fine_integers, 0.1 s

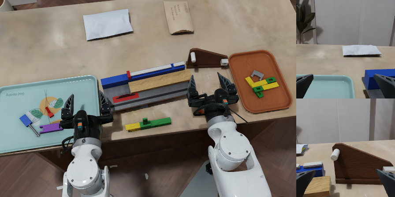R 479 -193 93, 99 -1 -14, -2 -100 -5, 79. L 470 178 90, 99 -2 -14, -2 -100 4, 79. Camera 87 43 824, 43 -6 -90, -14 -99 0
47916,-19346,9288,-23485,777,-20413,7900,46988,17839,8971,23385,228,20371,7900

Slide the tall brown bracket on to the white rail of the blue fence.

48234,-19998,9073,-24142,866,-19712,4158,46988,17839,8971,23385,228,20371,7900
